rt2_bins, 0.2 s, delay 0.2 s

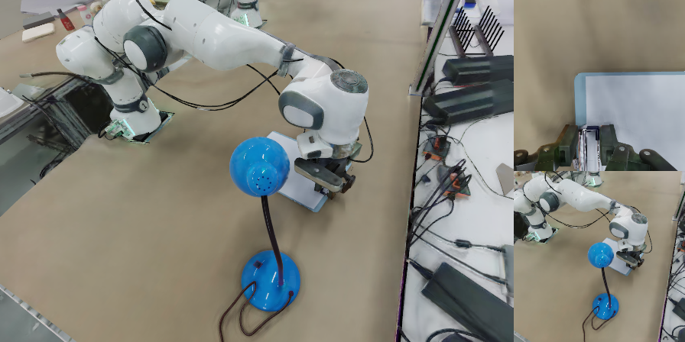R 777 -80 14, -4 1 -100, -97 23 5, 25. Camera 851 -542 648, -35 55 -75, 90 42 -12

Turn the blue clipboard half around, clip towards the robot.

0 128 128 129 128 128 128 195
